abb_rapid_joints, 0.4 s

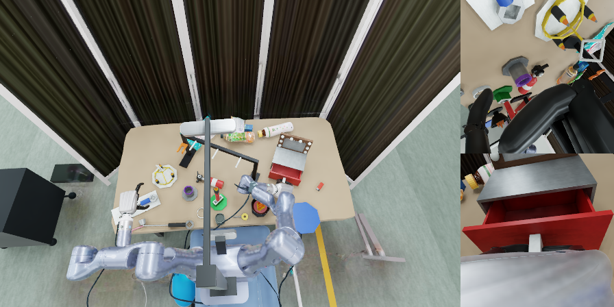R joints 57 -119 63 -59 10 114 1, 401 -348 48, 83 -24 -49, -36 -92 -16, 13, tips -9 96 123, -24 103 147, -27 73 96, -43 81 86, -57 79 69. L joints -5 -72 -3 -93 85 89 4, 326 368 159, 48 -66 -58, 85 17 51, 99, tips 29 59 145, 40 150 147, 37 72 85, 53 78 76, 67 77 62. Camera -114 -38 1331, 48 -2 -88, -6 -100 -1
T_ROB_R: MoveAbsJ [57.1,-118.9,63.1,-59.1,9.5,114.1,0.7], vmax, fine, tool0;
T_ROB_R: g_MoveTo 13.3;
T_ROB_R: Set_thumb [-8.7,96.2,122.7];
T_ROB_R: Set_index [-23.6,103.0,146.5];
T_ROB_R: Set_middle [-26.9,72.6,96.4];
T_ROB_R: Set_ring [-43.3,80.8,86.2];
T_ROB_R: Set_little [-56.7,79.1,69.4];
T_ROB_L: MoveAbsJ [-5.1,-72.0,-3.1,-92.9,85.5,88.6,4.4], vmax, fine, tool0;
T_ROB_L: g_MoveTo 98.9;
T_ROB_L: Set_thumb [28.9,59.5,145.1];
T_ROB_L: Set_index [40.2,149.7,146.6];
T_ROB_L: Set_middle [37.2,72.0,85.5];
T_ROB_L: Set_ring [53.0,78.3,76.3];
T_ROB_L: Set_little [66.9,76.9,62.3];

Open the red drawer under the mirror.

T_ROB_R: MoveAbsJ [55.1,-118.3,56.8,-67.1,14.6,118.9,7.4], vmax, fine, tool0;
T_ROB_R: g_MoveTo 0.0;
T_ROB_R: Set_thumb [-8.5,96.4,122.3];
T_ROB_R: Set_index [-23.6,102.4,146.2];
T_ROB_L: g_MoveTo 99.0;
T_ROB_L: Set_index [40.2,149.7,146.5];
